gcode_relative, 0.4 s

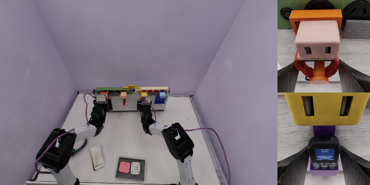R 544 -71 158, 100 6 0, 6 -100 0, 50. L 514 210 190, 100 6 -4, 6 -100 2, 64. Camera -46 -24 880, 69 -1 -72, 1 -100 3

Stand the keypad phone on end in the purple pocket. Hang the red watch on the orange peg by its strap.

T1 G91 G1 X0.0 Y0.0 Z0.0 A0.0 B0.0 C0.0 S8.6
T2 G91 G1 X0.9 Y0.1 Z-6.5 A0.4 B0.5 C0.2 S62.0
